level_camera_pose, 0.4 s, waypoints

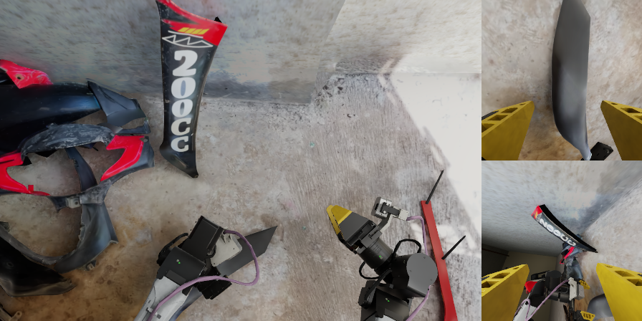R 232 739 78, -67 4 74, 19 97 12, 93. L -35 922 -37, 23 97 -4, 57 -17 -80, 94. Camera 1026, 5 97 24, 100 -5 0
R558685270433504574519597512093 L491730241523597496557483420094

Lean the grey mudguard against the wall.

R558684269432504574519598512094 L492732240523597496557483420094
